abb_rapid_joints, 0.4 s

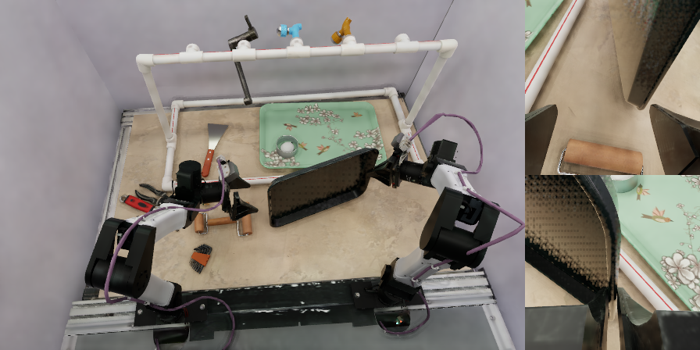R joints -27 90 54 -32 -70 -62, 333 -312 133, 55 77 -33, 79 -60 -8, 8. L joints -17 87 35 25 60 13, 282 67 130, 18 -96 -22, -96 -22 18, 89. Camera -155 42 971, 51 -2 -86, -7 -100 -2
T_ROB_R: MoveAbsJ [-27.3,89.7,53.8,-31.9,-69.9,-61.8], vmax, fine, tool0;
T_ROB_R: g_MoveTo 7.6;
T_ROB_L: MoveAbsJ [-17.5,86.5,35.5,25.3,59.7,12.6], vmax, fine, tool0;
T_ROB_L: g_MoveTo 89.3;

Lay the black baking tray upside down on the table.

T_ROB_R: MoveAbsJ [-28.3,89.4,48.7,-18.3,-75.0,-57.9], vmax, fine, tool0;
T_ROB_R: g_MoveTo 0.0;
T_ROB_L: MoveAbsJ [-17.8,91.4,31.3,46.3,70.2,9.1], vmax, fine, tool0;
T_ROB_L: g_MoveTo 90.1;
